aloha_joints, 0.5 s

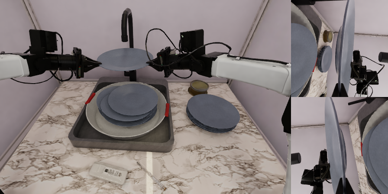R joints 33 116 102 -5 -27 82, 469 -17 288, 48 83 -29, -14 -25 -96, 3. L joints -11 101 81 -4 47 -74, 458 189 286, 48 -84 -26, 16 -21 96, 3. Camera -79 1 563, 77 -1 -64, 0 -100 2
[-0.197, 1.757, 1.420, -0.077, 0.827, -1.297, 0.03, 0.569, 2.026, 1.781, -0.082, -0.465, 1.425, 0.03]

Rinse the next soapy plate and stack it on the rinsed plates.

[-0.194, 1.754, 1.432, -0.082, 0.838, -1.289, 0.40, 0.568, 2.022, 1.781, -0.077, -0.475, 1.430, 0.00]
